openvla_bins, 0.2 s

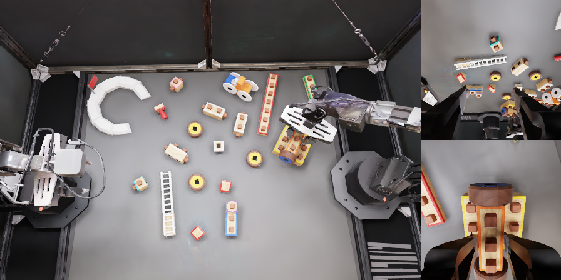R 257 -3 896, -1 33 94, 88 45 -15, 31. L -288 83 696, 46 27 85, -2 -95 31, 56. Camera 925, -1 -31 -95

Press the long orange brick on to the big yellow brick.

128 127 127 129 127 128 0 128 128 128 128 128 128 255
